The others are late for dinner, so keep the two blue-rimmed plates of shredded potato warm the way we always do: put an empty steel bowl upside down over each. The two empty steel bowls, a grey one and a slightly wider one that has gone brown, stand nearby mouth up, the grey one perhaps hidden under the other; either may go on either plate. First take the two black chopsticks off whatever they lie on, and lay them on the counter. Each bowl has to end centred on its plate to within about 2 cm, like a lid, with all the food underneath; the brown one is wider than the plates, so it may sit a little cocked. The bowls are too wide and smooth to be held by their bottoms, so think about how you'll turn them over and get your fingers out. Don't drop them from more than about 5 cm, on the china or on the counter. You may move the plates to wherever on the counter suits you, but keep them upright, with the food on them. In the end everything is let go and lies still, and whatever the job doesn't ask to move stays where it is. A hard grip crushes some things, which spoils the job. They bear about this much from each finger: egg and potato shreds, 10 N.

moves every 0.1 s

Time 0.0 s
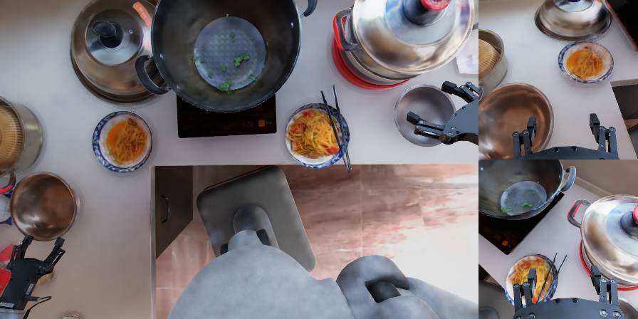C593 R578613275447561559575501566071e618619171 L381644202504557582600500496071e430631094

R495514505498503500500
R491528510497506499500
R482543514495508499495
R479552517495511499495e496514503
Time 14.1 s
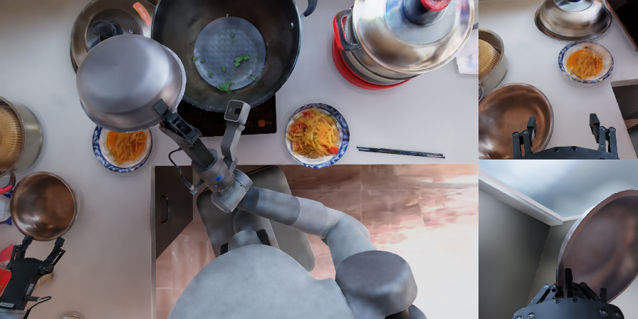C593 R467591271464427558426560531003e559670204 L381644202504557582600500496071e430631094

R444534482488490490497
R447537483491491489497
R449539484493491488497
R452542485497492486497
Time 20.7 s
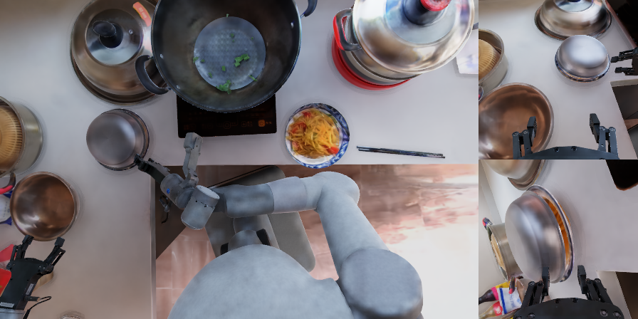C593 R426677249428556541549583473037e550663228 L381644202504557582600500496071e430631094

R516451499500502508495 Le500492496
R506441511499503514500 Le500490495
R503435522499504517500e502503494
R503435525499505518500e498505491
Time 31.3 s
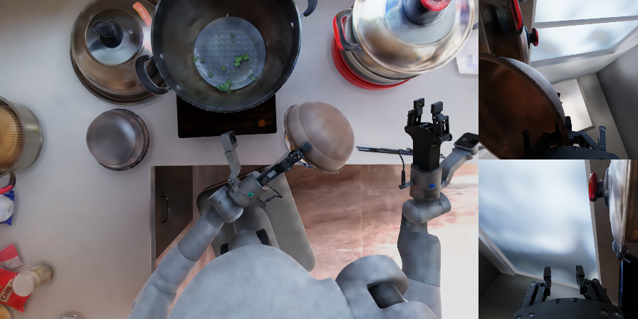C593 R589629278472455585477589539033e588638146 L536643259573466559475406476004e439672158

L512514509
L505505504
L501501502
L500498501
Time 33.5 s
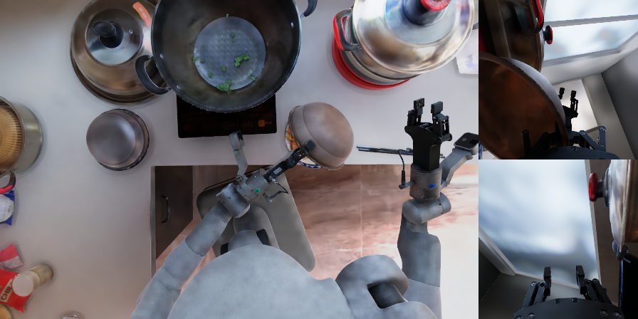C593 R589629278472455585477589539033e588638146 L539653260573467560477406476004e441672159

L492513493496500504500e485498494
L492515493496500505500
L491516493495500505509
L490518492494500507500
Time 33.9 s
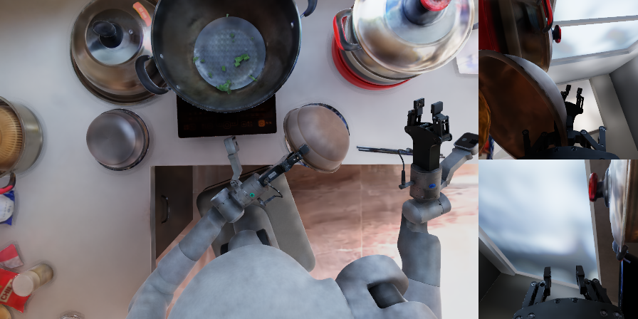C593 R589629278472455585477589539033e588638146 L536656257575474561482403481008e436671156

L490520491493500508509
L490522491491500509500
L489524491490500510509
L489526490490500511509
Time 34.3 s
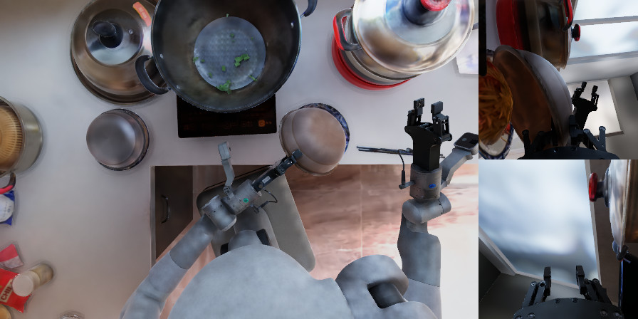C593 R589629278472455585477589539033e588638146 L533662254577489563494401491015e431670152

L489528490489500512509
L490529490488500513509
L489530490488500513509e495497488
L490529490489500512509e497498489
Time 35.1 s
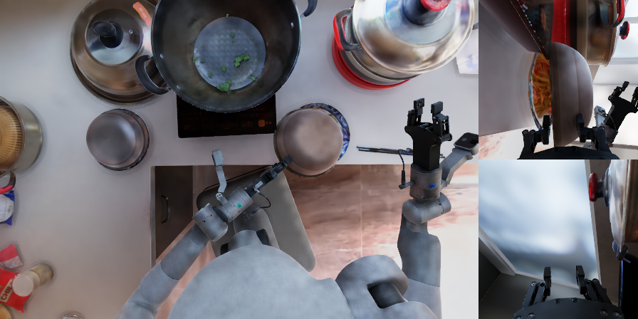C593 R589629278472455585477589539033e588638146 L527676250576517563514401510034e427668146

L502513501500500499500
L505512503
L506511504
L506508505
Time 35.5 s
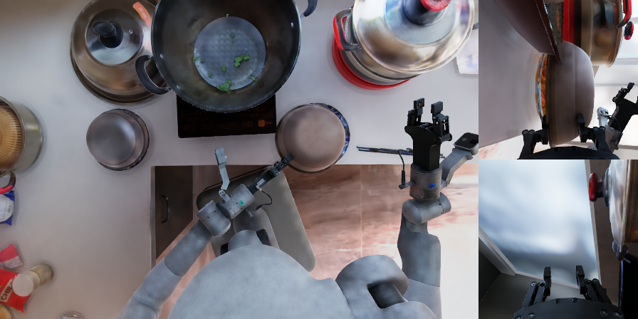C593 R589629278472455585477589539033e588638146 L529680251576516563512401510036e429669148

L506506505
L504503503
L501502501
L500502500
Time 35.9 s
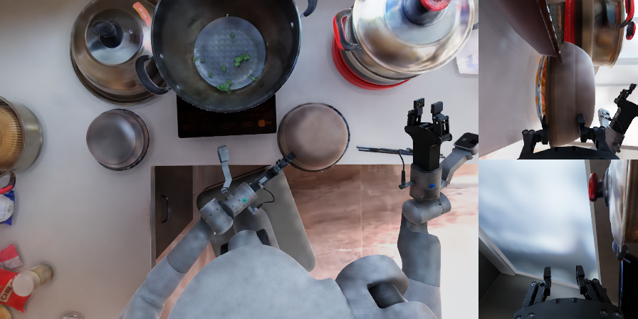C593 R589629278472455585477589539033e588638146 L531680252576516563512401509036e430669149

L500503499
L500503499
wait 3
L503501499
L506501499
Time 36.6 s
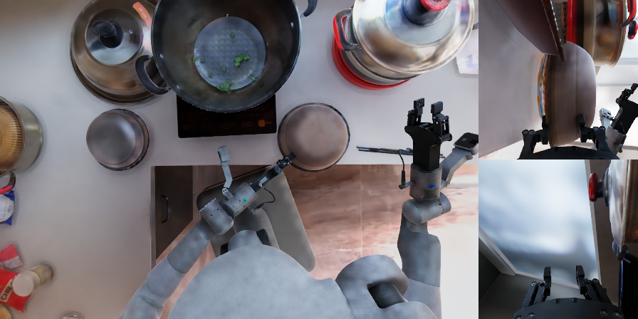C593 R589629278472455585477589539033e588638146 L531681252576516563513401510036e431669149

L508500500
L508501500
L507501501
L506500502
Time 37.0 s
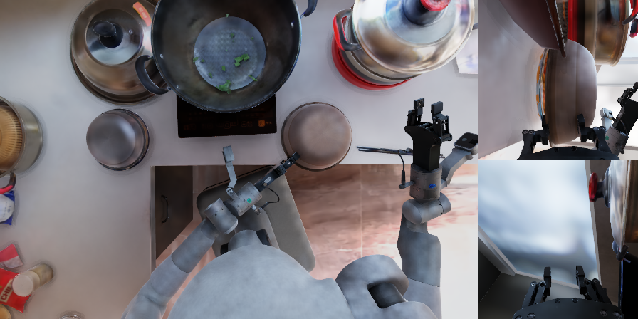C593 R589629278472455585477589539033e588638146 L534682252576516563513401510036e432670150

L503499502
L501499501
hold
hold
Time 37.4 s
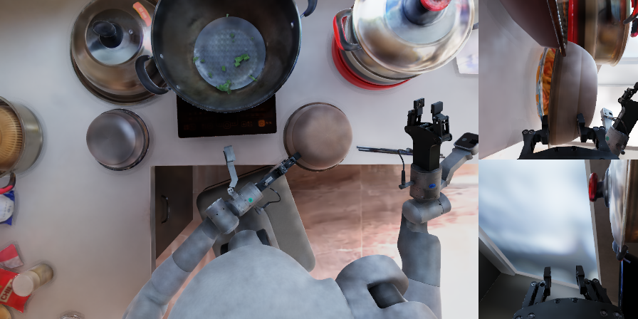C593 R589629278472455585477589539033e588638146 L535682252576516563513401510036e433670150

hold
hold
hold
L499499500500500500506
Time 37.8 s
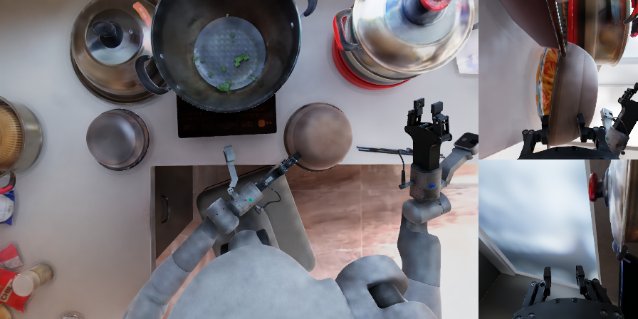C593 R589629278472455585477589539033e588638146 L535682252576516563513401510037e433670150

L499500499499500501506
L499501499498500502510
L499501499498500502507
L499501500498500502510
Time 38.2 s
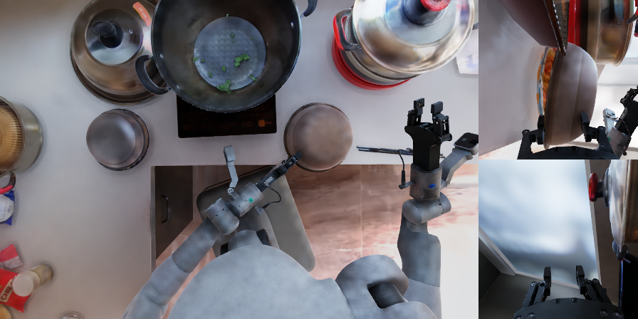C593 R589629278472455585477589539033e588638146 L534682252576519562515402512048e433670150

L500501501497500503507
L501501501497500503510
L501499501497500503507
L500501501498500503507
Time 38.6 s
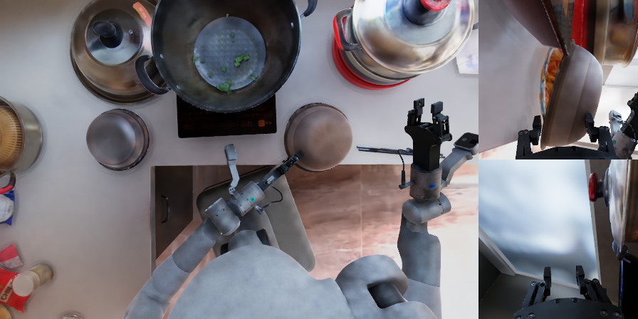C593 R589629278472455585477589539033e588638146 L535682252575525561520403516059e434670151

L501500501499500502500
hold
hold
hold
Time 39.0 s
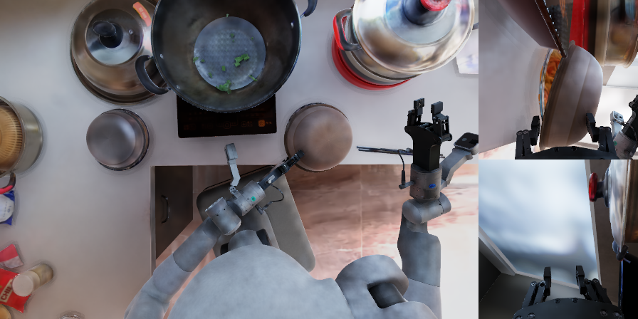C593 R589629278472455585477589539033e588638146 L535682253574527561521404517062e434671152

hold
L495500497
L490500493
L485494491501500499500
L483488490502500497500
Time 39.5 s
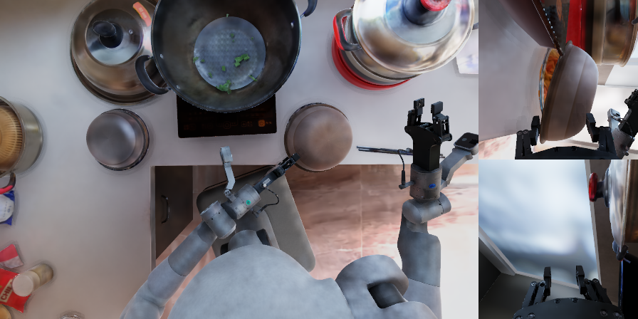C593 R589629278472455585477589539033e588638146 L531680250575525562520403515062e431669149

L481479492504500495500
L481474494506500493500
L485479496505500494500
L490488497502500497500e496497489
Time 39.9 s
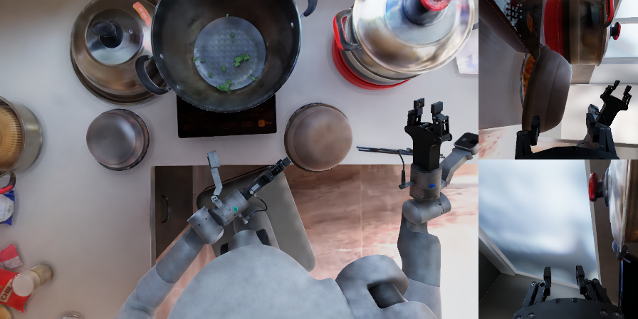C593 R589629278472455585477589539033e588638146 L525671248576514563512401508062e425667145

L495495498e501499492
L498499499
hold
hold
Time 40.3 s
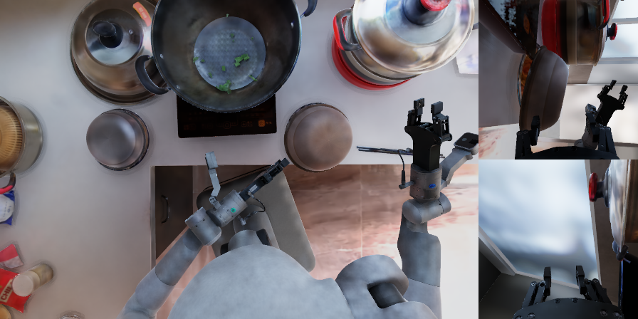C593 R589629278472455585477589539033e588638146 L524670248576514563511401508062e425667143

hold
hold
hold
hold
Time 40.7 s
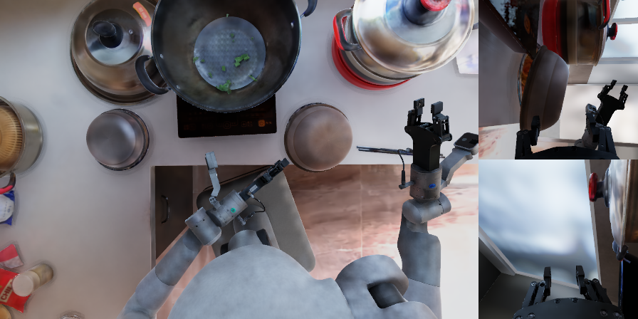C593 R589629278472455585477589539033e588638146 L524670248576514563511401508062e426667143

hold
hold
hold
hold
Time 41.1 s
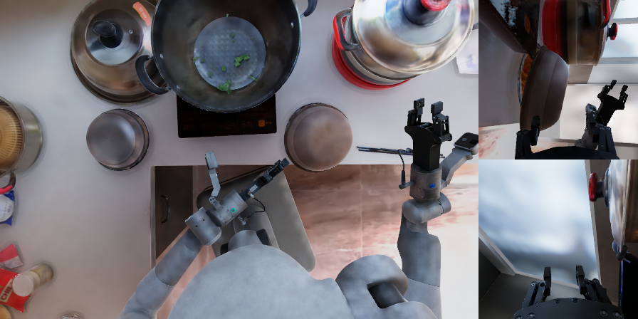C593 R589629278472455585477589539033e588638146 L524670248576514563511401508062e426667143

hold
hold
hold
hold
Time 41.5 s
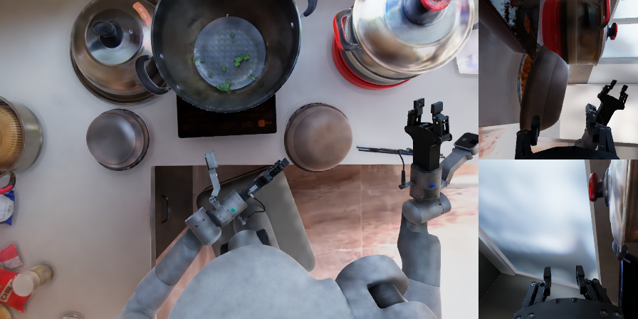C593 R589629278472455585477589539033e588638146 L524670248576514563511401508062e426667143

done
